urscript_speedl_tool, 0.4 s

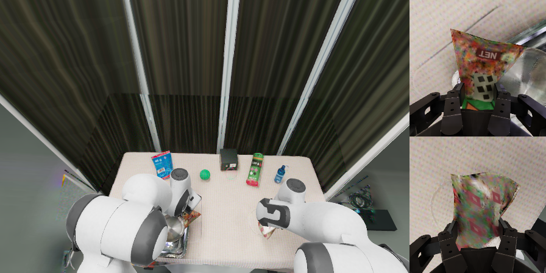R 350 1036 405, 1 100 0, 43 0 -90, 56. L -88 1068 464, 0 100 -1, -58 -1 -82, 40. Camera 1149, 1 74 67, 100 -2 0

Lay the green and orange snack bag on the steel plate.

speedl(in_tool([0.000, 0.000, 0.000, 0.00, 0.00, 0.00]), a=5) # right
rq_move(87) # right
speedl(in_tool([-0.003, 0.112, 0.003, 0.00, 0.00, 0.00]), a=5) # left
rq_move(136) # left
